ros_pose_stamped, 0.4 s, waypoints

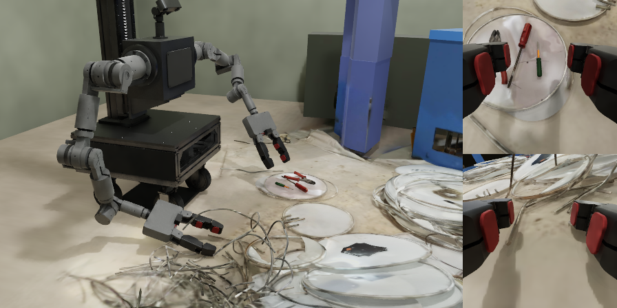R 374 -302 39, 93 19 -31, 13 -97 -21, 106. L 467 360 146, 55 -28 -79, -49 -87 -3, 106. Camera 941 -1677 952, -32 88 -34, 94 34 0
right_pose: {position: {x: 0.3742, y: -0.3024, z: 0.0390}, orientation: {x: -0.810, y: 0.008, z: -0.573, w: 0.126}}
right_gripper: {position: 0.1060}
left_pose: {position: {x: 0.4673, y: 0.3596, z: 0.1463}, orientation: {x: 0.913, y: -0.245, z: 0.317, w: 0.070}}
left_gripper: {position: 0.1060}

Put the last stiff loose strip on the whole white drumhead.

right_pose: {position: {x: 0.3748, y: -0.2970, z: 0.0379}, orientation: {x: -0.807, y: 0.003, z: -0.576, w: 0.133}}
left_pose: {position: {x: 0.4668, y: 0.3536, z: 0.1482}, orientation: {x: 0.912, y: -0.246, z: 0.322, w: 0.069}}
